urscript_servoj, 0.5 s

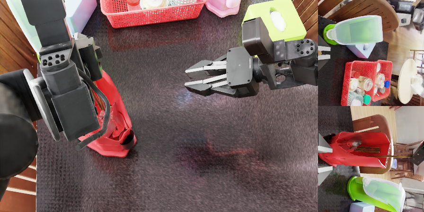R joints -5 -57 18 -122 -43 30 24, 434 -142 265, 47 76 -45, 85 -53 0, 22. L joints -56 32 -48 -110 104 45 71, 547 42 373, 76 -21 -62, -23 -97 5, 7. Camera 179 69 888, 35 -18 -92, -46 -89 0
servoj([-0.0919, -0.9887, 0.3144, -2.1352, -0.7568, 0.5169, 0.4272]) # right
rq_move(202) # right
servoj([-0.9752, 0.5563, -0.8380, -1.9115, 1.8216, 0.7930, 1.2377]) # left
rq_move(239) # left

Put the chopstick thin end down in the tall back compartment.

servoj([-0.0928, -0.9879, 0.3149, -2.1346, -0.7571, 0.5172, 0.4275]) # right
rq_move(199) # right
servoj([-0.8526, 0.5425, -0.9042, -1.9009, 1.6415, 0.6880, 1.1964]) # left
rq_move(255) # left
